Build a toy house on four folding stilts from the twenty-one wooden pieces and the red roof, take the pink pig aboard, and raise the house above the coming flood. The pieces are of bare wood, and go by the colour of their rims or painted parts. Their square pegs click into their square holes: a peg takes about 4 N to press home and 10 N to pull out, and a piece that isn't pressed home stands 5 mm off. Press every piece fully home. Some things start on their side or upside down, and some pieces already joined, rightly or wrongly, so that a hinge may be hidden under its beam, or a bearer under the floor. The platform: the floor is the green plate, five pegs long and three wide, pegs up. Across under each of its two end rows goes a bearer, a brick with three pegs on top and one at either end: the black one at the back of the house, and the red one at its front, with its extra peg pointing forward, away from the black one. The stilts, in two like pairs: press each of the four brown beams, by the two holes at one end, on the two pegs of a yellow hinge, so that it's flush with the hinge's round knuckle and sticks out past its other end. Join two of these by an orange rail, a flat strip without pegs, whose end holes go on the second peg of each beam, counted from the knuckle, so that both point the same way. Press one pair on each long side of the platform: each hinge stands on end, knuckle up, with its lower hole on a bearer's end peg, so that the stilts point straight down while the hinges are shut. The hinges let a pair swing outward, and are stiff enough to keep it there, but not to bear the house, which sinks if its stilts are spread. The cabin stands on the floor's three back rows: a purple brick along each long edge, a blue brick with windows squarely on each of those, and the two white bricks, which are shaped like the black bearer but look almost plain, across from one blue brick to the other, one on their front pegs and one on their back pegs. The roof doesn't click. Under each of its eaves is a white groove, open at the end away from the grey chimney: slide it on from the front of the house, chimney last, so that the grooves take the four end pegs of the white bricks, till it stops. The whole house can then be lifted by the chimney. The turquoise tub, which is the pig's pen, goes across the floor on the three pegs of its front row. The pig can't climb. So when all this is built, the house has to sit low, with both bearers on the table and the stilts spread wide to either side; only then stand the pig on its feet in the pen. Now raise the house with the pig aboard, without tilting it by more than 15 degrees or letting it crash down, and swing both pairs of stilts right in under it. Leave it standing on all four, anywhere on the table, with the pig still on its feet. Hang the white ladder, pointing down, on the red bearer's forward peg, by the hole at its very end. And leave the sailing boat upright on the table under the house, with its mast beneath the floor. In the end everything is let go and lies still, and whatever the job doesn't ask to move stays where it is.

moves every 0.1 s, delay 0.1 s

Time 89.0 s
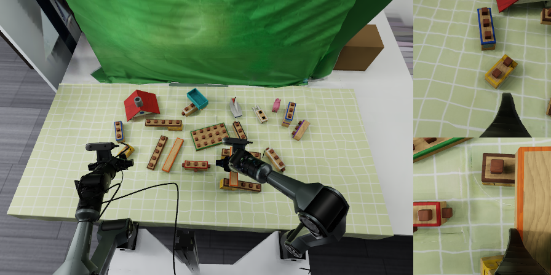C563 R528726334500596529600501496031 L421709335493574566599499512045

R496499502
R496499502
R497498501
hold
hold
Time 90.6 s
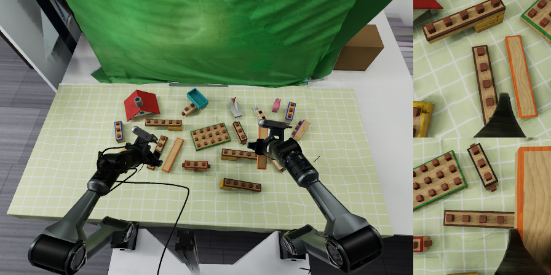C563 R555702344493586550599512493031 L457712342532580550585499447049

R571454499527505494490 L580507495500537498500
R565457492526506491490 L579508488500535498505
R559460488525507488490 L578508484501535498505
R545468487520506489490 L576509479502534497500
R536474487516506489490 L574510475502533496500
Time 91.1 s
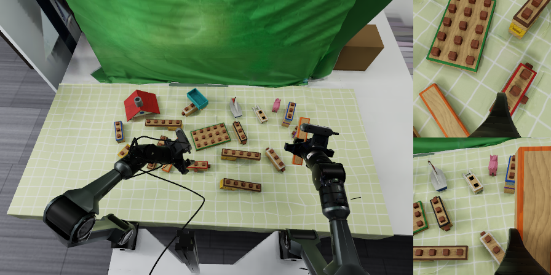C563 R583685341507566575599504488031 L489716337554580526547497412054

R520483492511503493490 L572511470502531496500
R509490497507502497490 L570512466503530495500
R504495500504501499490 L561512466503526495505
R502496500504501500490 L553511467502523496500
R502496500504501500490 L540513478501515497500
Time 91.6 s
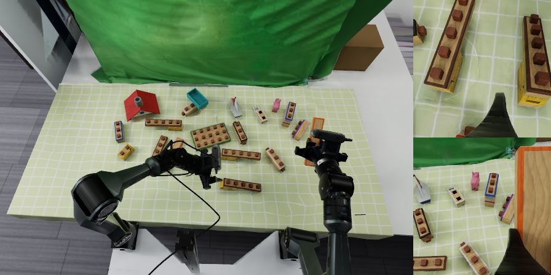C563 R589681338514558580599498485031 L516722322564577502505498400057

R502496500503501500490 L530516488501509498500
R502496501 L517512496500504498500
R501497501 L510506500
R500498500 L506501501
L504500500
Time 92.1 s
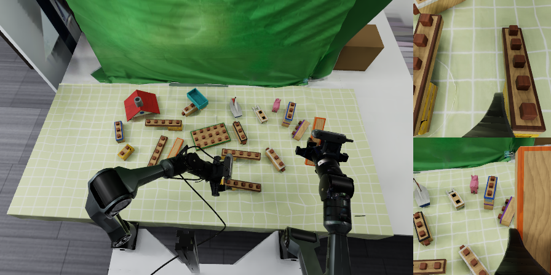C563 R589680338514556581599498484031 L524726317566575496494499400058

L504500500
L504500500
L503500500
hold
hold
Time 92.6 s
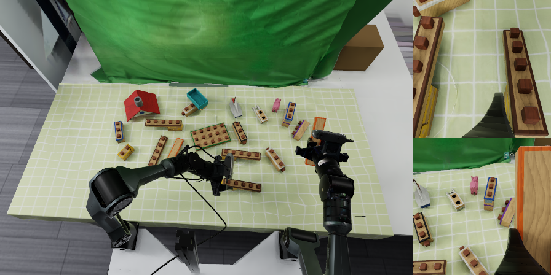C563 R589679338514556582599498484031 L525726318566575496494499400058

hold
hold
L505508500
L510517500
L513523500
L513523501
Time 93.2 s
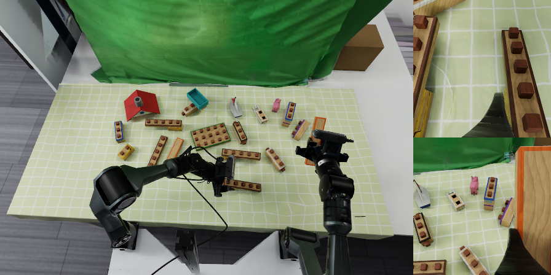C563 R589679338514556582599499484031 L527730317566575494493498400058

L512520502
L511516502
L508512502
L506509501
L503505501500500500492
